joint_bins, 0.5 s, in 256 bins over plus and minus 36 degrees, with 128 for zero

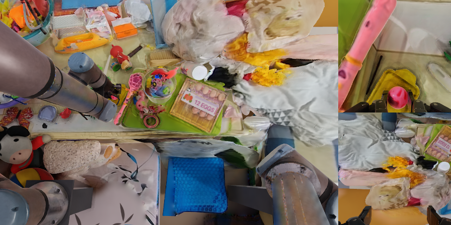R joints 45 -127 110 -95 -71 -41, 376 -478 634, 49 -2 -87, -1 100 -2, 87. L joints 61 -45 126 -174 -97 -35, 471 275 30, 1 -13 -99, -11 99 -13, 33. Camera 80 4 958, 31 0 -95, 0 -100 0

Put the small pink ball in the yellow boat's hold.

128 128 128 128 128 128 255 130 109 132 143 128 130 0
